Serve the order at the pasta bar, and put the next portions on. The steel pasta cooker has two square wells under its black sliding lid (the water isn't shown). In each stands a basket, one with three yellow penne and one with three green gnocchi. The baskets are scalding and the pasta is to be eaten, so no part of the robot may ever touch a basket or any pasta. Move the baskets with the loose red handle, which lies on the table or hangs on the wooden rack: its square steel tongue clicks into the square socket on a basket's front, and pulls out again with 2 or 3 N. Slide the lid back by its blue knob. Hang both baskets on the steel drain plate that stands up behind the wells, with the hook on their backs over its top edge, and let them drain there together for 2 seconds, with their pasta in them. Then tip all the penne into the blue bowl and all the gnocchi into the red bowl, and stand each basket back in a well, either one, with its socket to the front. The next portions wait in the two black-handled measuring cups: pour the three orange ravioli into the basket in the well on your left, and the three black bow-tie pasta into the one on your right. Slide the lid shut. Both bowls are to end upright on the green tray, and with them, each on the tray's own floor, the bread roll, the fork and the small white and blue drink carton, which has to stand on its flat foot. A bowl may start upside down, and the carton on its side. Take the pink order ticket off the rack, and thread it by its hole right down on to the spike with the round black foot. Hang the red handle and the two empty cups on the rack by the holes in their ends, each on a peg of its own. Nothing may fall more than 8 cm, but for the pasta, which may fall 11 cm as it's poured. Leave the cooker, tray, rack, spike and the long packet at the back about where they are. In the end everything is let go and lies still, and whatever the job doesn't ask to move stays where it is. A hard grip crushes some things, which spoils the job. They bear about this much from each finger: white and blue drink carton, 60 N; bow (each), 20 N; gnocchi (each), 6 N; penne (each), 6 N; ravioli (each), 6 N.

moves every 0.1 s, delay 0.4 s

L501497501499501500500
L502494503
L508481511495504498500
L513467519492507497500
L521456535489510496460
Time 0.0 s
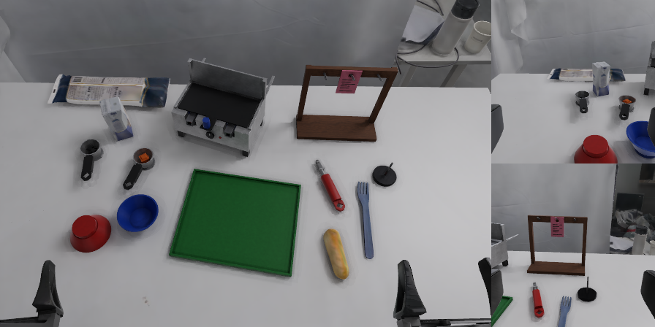C557 R571623292496501600600499504105 L418629291488506599599509512104

L526453548487511496460
L532461559486511496460
L536469565486511496463
L540483568486510497477
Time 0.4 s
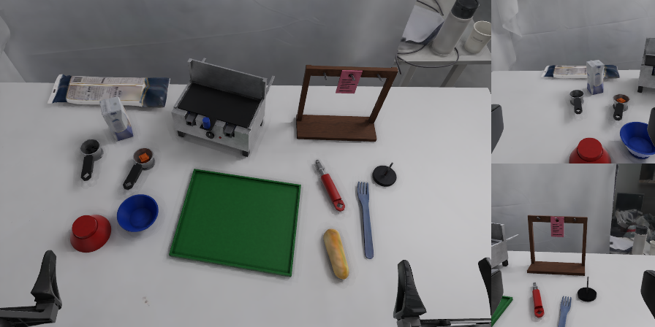C557 R571623292496501600600499504105 L421621296494515599599509505090

L542491570487510499492
L545502568488509500500
L547509566488509500500
L550518562488508500500
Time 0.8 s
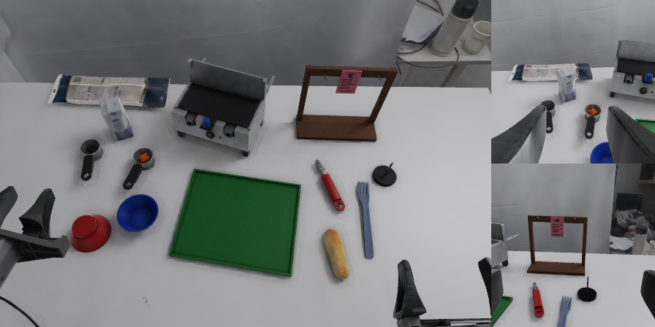C557 R571623292496501600600499504105 L431610317507532595600504491035

L552523559489508501500
L554530554490507501500
L554535550491507501500
L554541544491507501500
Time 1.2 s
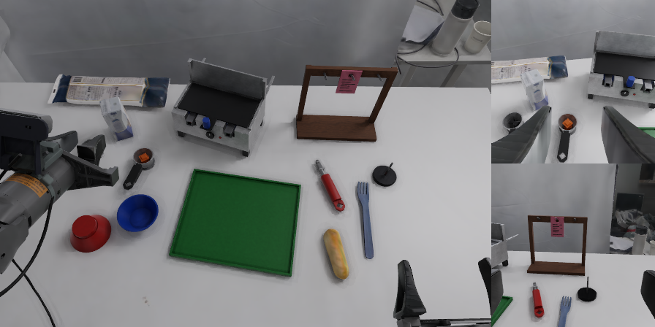C557 R571623292496501600600499504105 L446614341516547587598503480034

L554544540491506501500
L548541531493505501500
L542537524494504501500
L528524515496503501500
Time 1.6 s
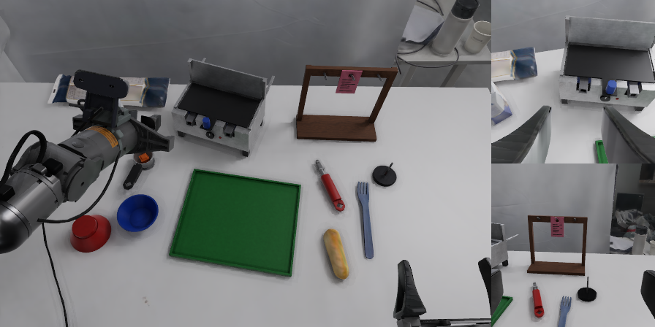C557 R571623292496501600600499504105 L463627358522557579596502472034

L518512509
L509502504
L506498502
L505497501
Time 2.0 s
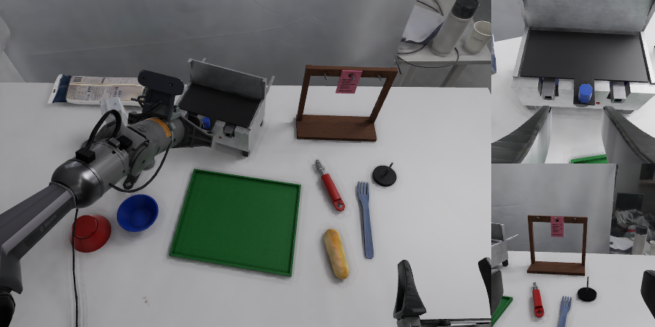C557 R571623292496501600600499504105 L476641367525565572594501467034

L504497501
L504497500
L504497500
L504497500
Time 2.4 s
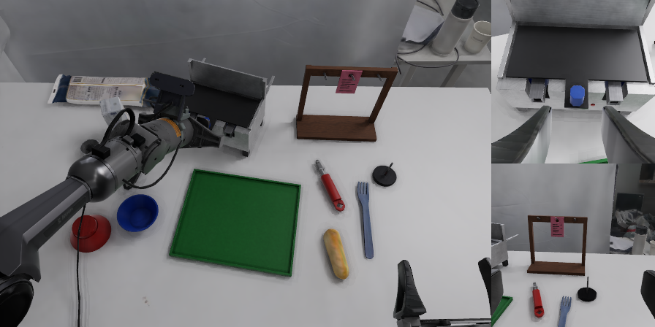C557 R571623292496501600600499504105 L478643368525565572594501467034

L502498500
hold
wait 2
L500502502
L500503503
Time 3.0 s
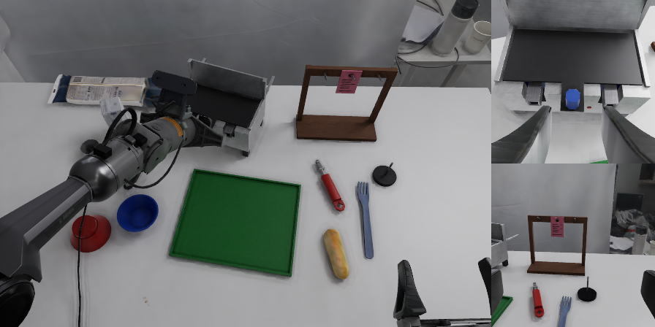C557 R571623292496501600600499504105 L479642368525565572594501466034

L502508509
L502512514
L503517519
L504519521
L503516518
L501513515
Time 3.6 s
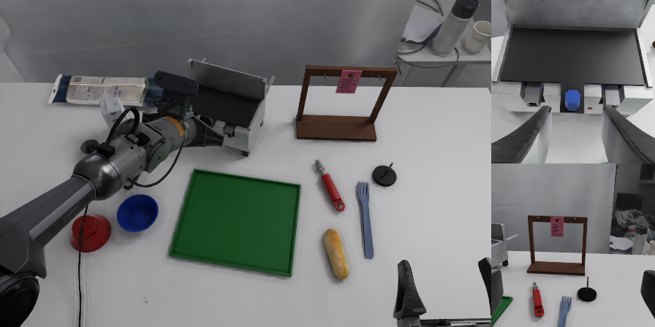C557 R571623292496501600600499504105 L479645370525565571594501466034

L500507512
L499503510503499498500
L498500507503499498500
L498498506
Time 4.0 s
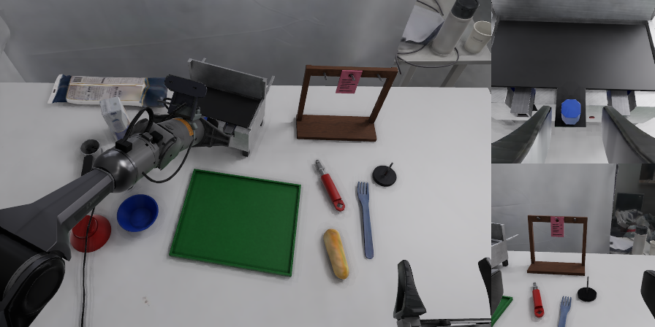C557 R571623292496501600600499504105 L481652375525566570594501466034

L497499504
L497499503
L497499503501500500474
L497499503501500500474
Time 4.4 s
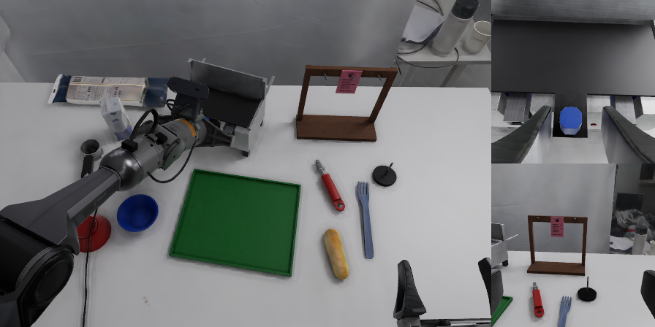C557 R571623292496501600600499504105 L482653377526565572594500466034

L497499502501500500487
L500499501500500500495
L501499500500501500495
L501499500500501500495
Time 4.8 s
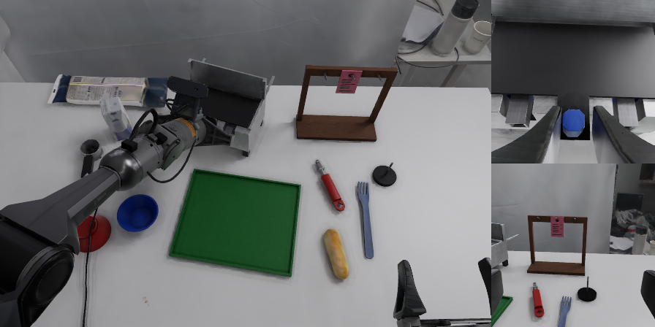C557 R571623292496501600600499504105 L481653377525565572594500467013

L501500502
L501500503
L503501508499500501490
L505501514
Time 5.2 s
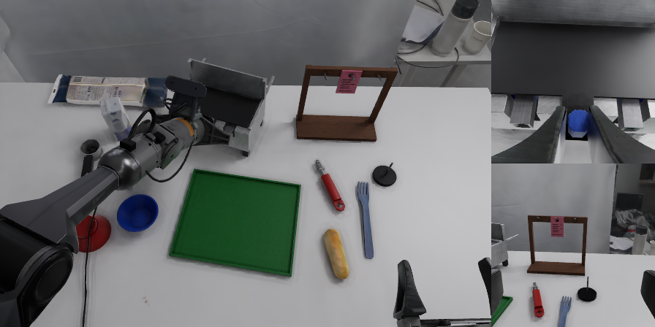C557 R571623292496501600600499504105 L481653377525565572594500467014

L508501521
L510500526
L511499529
L511498529
